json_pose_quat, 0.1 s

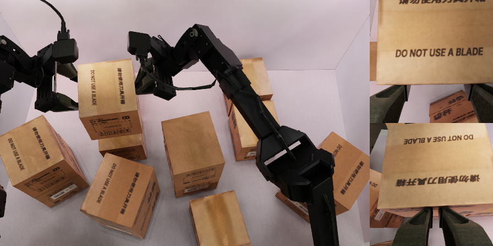R 419 111 342, -14 69 -71, 99 15 -5, 6. L 402 252 344, 6 -47 -88, -99 -16 1, 69. Camera 11 1 985, 44 0 -90, 0 -100 0
{"right": {"position": [0.419, 0.111, 0.342], "rotation": [0.304, -0.611, -0.694, -0.230], "gripper": 0.006}, "left": {"position": [0.402, 0.252, 0.344], "rotation": [0.163, 0.741, -0.626, 0.181], "gripper": 0.069}}

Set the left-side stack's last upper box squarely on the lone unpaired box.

{"right": {"position": [0.378, 0.114, 0.384], "rotation": [0.332, -0.592, -0.698, -0.231]}, "left": {"position": [0.377, 0.203, 0.397], "rotation": [0.182, 0.713, -0.648, 0.198]}}
